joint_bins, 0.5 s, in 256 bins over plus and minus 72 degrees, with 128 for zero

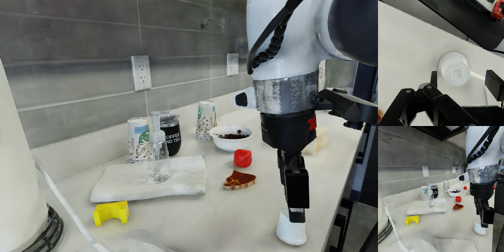R joints 27 -23 19 -164 12 133 -1, 213 215 69, -13 -9 -99, -58 81 1, 66. Camera 71 535 314, 76 -57 -31, -61 -79 -4

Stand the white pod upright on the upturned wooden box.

128 133 128 127 127 134 129 189
